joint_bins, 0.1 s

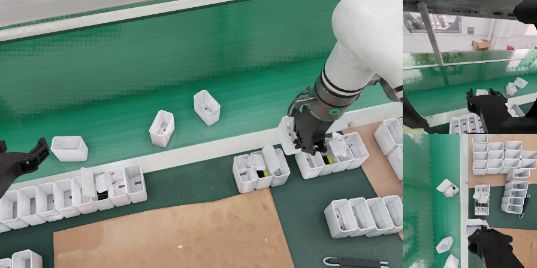R joints 83 68 -114 -35 -102 -108 284, 445 -255 113, 7 2 -100, -100 -3 -7, 2. L joints -48 -102 63 112 153 102 -190, 524 213 161, 81 -15 -57, -17 -99 2, 62. Camera 185 -12 706, 47 -11 -87, -23 -97 0

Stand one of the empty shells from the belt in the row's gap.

125 127 129 121 130 125 133 0 128 128 128 128 128 128 128 255
